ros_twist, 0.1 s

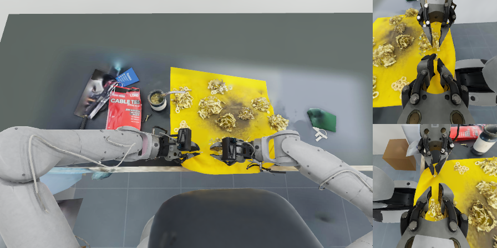R 335 -60 58, 3 89 -45, 100 -3 1, 16. L 336 -3 55, -2 -91 -42, -100 2 -1, 3. Camera 185 32 847, 31 0 -95, 0 -100 0

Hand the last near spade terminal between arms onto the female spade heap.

right_twist: {linear: {x: 0.000, y: 0.037, z: 0.000}, angular: {x: 0.08, y: 0.05, z: 0.13}}
right_gripper: {position: 0.016}
left_twist: {linear: {x: 0.009, y: 0.002, z: 0.005}, angular: {x: -0.05, y: -0.03, z: 0.07}}
left_gripper: {position: 0.000}
